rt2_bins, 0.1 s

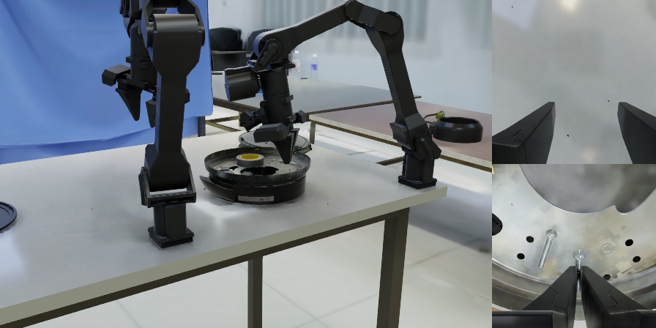R 96 -4 85, -12 -13 -98, 62 -78 3, 2. L 222 269 177, 28 -4 -96, -85 -48 -22, 40. Camera -805 625 385, 83 -48 -28, -50 -86 0

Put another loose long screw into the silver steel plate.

0 128 127 127 128 128 129 255 128 128 128 128 128 128 137
